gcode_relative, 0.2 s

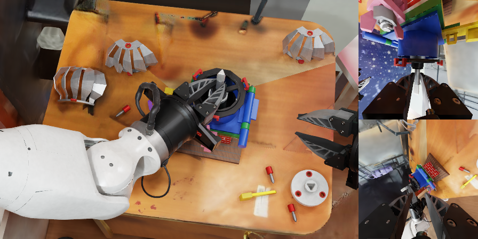R 384 -185 193, 51 75 -42, -62 -2 -79, 30. L 469 -54 181, 71 -67 -23, 69 73 -1, 11. Camera 95 19 924, 39 -1 -92, -2 -100 0

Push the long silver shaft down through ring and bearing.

T1 G91 G1 X1.3 Y3.0 Z12.0 A-2.1 B-1.9 C3.5 S22.3
T2 G91 G1 X0.0 Y0.0 Z-0.9 A0.0 B0.0 C0.0 S30.1
